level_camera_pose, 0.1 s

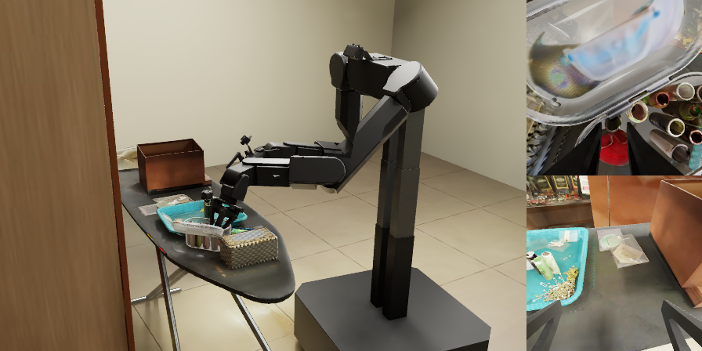R -113 716 2008, -88 36 -30, -32 2 95, 99. L -144 757 1592, -37 86 -36, -72 -1 70, 24. Camera 823, 0 34 94, 100 0 0
R472679752412536470468502595099 L464689648463586464428499570024

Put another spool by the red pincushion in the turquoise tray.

L464691647463586464429499570024
